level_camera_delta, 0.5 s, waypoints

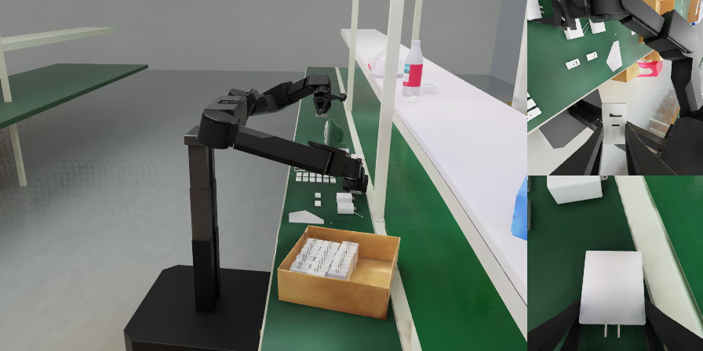R 403 791 1980, 21 75 63, 95 0 -32, 53. L 248 480 2097, -16 65 -74, -26 -75 -60, 21. Base. Camera 807, 0 34 94, 100 0 0

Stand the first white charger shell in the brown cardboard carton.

R495452499509502497459 L500500500501499501490 B500500500
